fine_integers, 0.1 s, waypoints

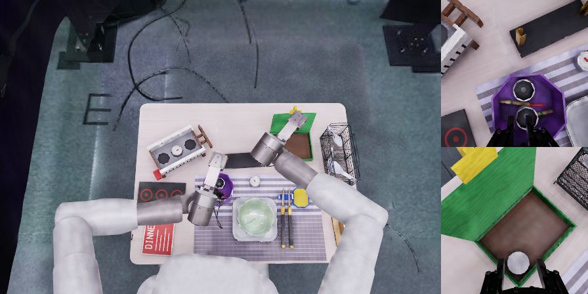R 517 -250 64, 34 -32 -88, -69 -73 1, 47. L 366 -3 68, 40 -13 -91, -33 -94 -1, 17. Camera 74 -17 1281, 35 -1 -94, -1 -100 1
51719,-24987,6386,26814,-10603,6600,4655,36611,-310,6846,29620,-5072,6495,1663

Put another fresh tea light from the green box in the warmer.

51739,-25112,5918,26900,-10440,6542,4695,36627,-322,6835,29600,-5066,6499,1830
